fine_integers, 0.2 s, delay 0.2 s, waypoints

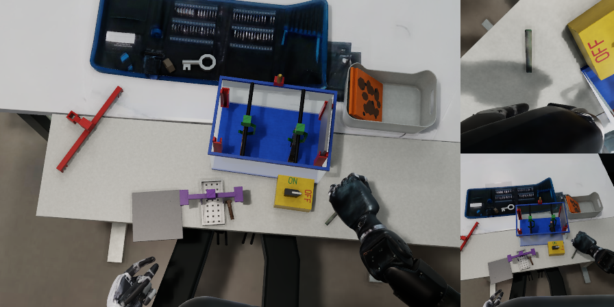R 418 -197 58, 28 -9 -96, 51 85 7, 21, tips -33 89 167, -36 135 178, -33 94 115, -52 95 112, -70 99 108. L 194 185 38, 85 -52 9, 34 40 -85, 29, tips 3 88 164, 5 141 177, 14 99 111, 32 102 111, 50 107 111. Camera 145 10 1279, 25 5 -97, 20 -98 0
41835,-19717,5840,7758,27343,-138,2124,-3304,8903,16702,-3580,13462,17777,-3318,9365,11523,-5185,9461,11249,-7021,9854,10844,19408,18483,3794,-3843,15667,-12565,2888,343,8842,16449,542,14115,17687,1357,9921,11150,3208,10239,11089,4957,10708,11054

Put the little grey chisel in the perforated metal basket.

41828,-19760,5858,7695,27368,-181,2770,-3292,9031,16665,-3572,13373,17755,-3318,9365,11523,-5185,9461,11249,-7021,9854,10844,19837,18868,3789,-4488,15706,-12914,2575,340,8787,16463,542,14117,17687,1357,9921,11149,3208,10239,11089,4957,10708,11054
